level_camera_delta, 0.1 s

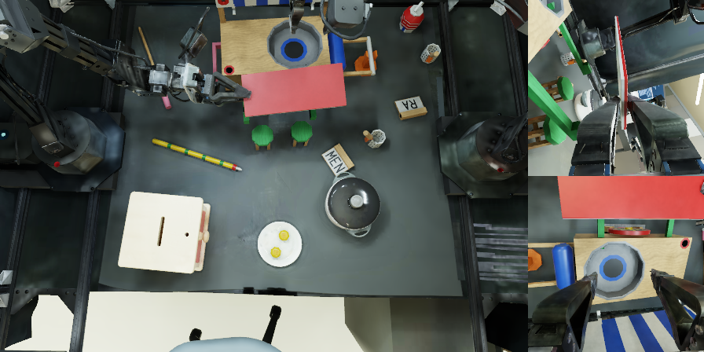R 84 594 429, -19 95 -23, -97 -23 -12, 59. L -40 647 315, 99 -4 -13, -6 -98 -21, 6. Camera 818, -1 97 22, 100 1 0

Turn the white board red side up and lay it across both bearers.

R500500500500500500501 L486512514481502502494
